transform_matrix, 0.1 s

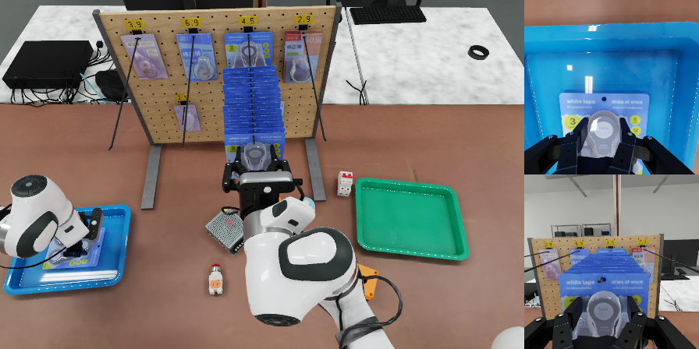R 434 12 435, 99 7 -9, 7 -100 0, 66. L 378 540 30, -2 9 -100, -100 -6 2, 47. Camera -4 -2 1010, 55 0 -84, 0 -100 0
right matrix: 0.090 0.067 0.994 0.434 0.002 -0.998 0.068 0.012 0.996 -0.004 -0.090 0.435; gripper: 0.066
left matrix: 0.062 -0.998 -0.022 0.378 -0.994 -0.063 0.085 0.540 -0.086 0.017 -0.996 0.030; gripper: 0.047

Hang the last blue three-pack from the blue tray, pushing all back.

right matrix: 0.065 0.060 0.996 0.414 0.011 -0.998 0.059 0.010 0.998 0.007 -0.066 0.433; gripper: 0.065
left matrix: 0.080 -0.997 -0.008 0.379 -0.994 -0.080 0.081 0.534 -0.081 0.001 -0.997 0.092; gripper: 0.007
